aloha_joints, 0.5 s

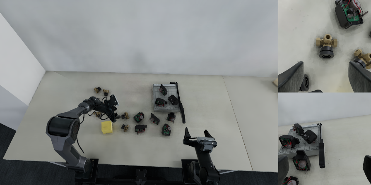R joints -4 1 1 14 19 -6, 179 -293 150, 96 0 -28, -4 -99 -13, 99. L joints -7 100 -50 -48 40 92, 315 158 52, 16 -48 -86, -89 -45 9, 59. Camera -94 -2 937, 54 2 -84, 4 -100 0
[-0.124, 1.745, -0.866, -0.832, 0.699, 1.610, 0.59, -0.075, 0.023, 0.016, 0.242, 0.336, -0.111, 1.00]

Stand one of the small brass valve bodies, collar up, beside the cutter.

[-0.135, 1.781, -0.884, -0.851, 0.702, 1.628, 0.59, -0.075, 0.023, 0.016, 0.242, 0.336, -0.111, 1.00]
